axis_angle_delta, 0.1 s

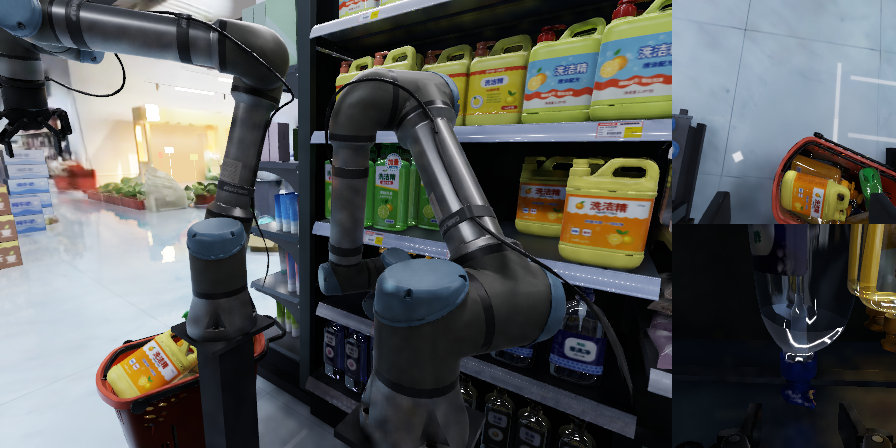R 592 -19 216, 98 -7 20, 8 100 0, 54. L -184 667 530, 7 36 -93, 99 10 12, 88. Camera -396 -396 538, 77 60 -21, 61 -79 0

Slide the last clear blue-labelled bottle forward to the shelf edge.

right position: 0.2 0.1 -0.2; rotation: -0.79 0.06 0.61 0.5; gripper: 5.4
left position: 0.0 0.0 0.0; rotation: 0.25 -0.30 0.92 0.1
